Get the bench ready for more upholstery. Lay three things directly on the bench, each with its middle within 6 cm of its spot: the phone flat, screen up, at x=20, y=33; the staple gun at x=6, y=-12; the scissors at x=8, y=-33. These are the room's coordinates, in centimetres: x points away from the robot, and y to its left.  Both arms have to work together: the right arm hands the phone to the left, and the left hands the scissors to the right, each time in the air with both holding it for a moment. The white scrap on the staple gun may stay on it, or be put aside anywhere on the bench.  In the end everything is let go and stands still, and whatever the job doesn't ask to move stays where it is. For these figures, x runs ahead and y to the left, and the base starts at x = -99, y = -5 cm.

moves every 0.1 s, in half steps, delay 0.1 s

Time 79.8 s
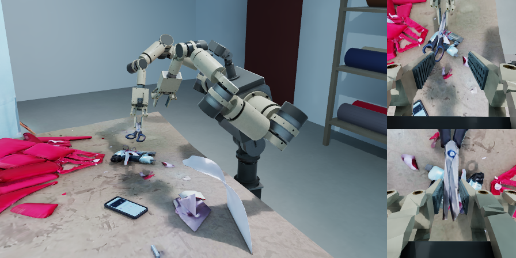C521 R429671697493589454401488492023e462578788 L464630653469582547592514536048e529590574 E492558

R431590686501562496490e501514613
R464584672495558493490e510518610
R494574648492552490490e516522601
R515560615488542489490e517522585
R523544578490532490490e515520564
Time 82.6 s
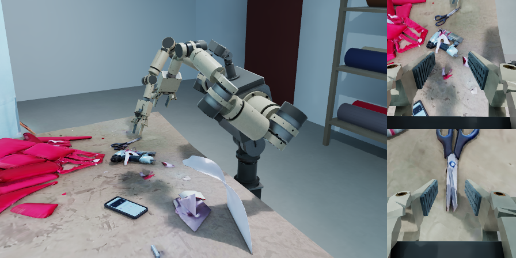C521 R421695752474588460417501556040e467585826 L464630653469582547592514536048e528590574 E492558

R499400504
R501408504
R500450502
R496490499
hold
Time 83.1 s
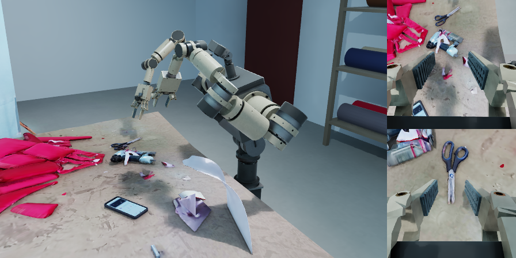C521 R421678753473587460417500556040e478577830 L464630653469582547592514536048e528590574 E492558

hold
hold
hold
hold
hold
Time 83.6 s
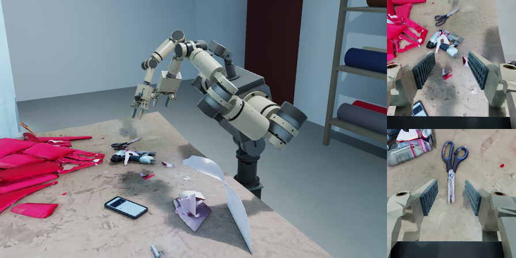C521 R421678753473587460417500556040e478577830 L464630653469582547592514536048e528590574 E492558

hold
hold
hold
hold
hold
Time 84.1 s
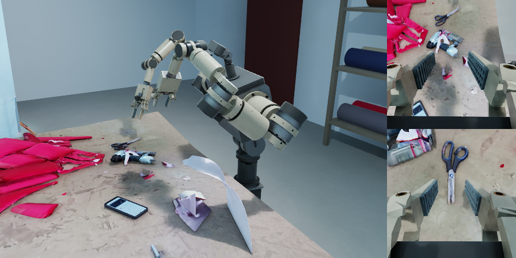C521 R421678753473587460417500556040e478577830 L464630653469582547592514536048e528590574 E492558

hold
hold
hold
hold
hold
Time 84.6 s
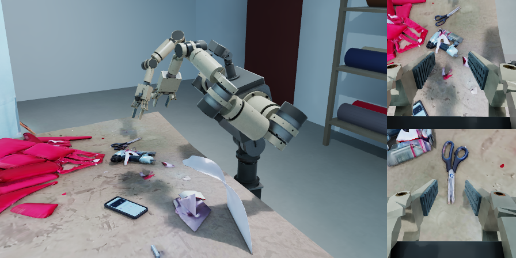C521 R421678753473587460417500556040e478577830 L464630653469582547592514536048e528590574 E492558

done
